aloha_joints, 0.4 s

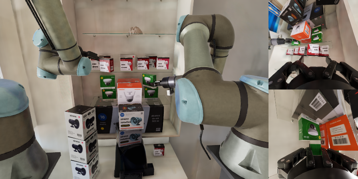R joints 73 -30 99 -226 -37 -19, 763 -174 587, 75 61 -24, -63 78 0, 29. L joints 74 -71 132 -221 -104 4, 602 212 782, 82 -46 -33, 48 87 -2, 87. Camera -329 33 856, 96 -7 -27, -7 -100 0
[1.300, -1.243, 2.302, -3.861, -1.807, 0.068, 0.99, 1.277, -0.523, 1.732, -3.948, -0.645, -0.325, 0.34]

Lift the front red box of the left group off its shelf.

[1.288, -0.987, 2.142, -4.030, -1.845, 0.080, 0.99, 1.268, -0.545, 1.751, -3.947, -0.636, -0.328, 0.00]
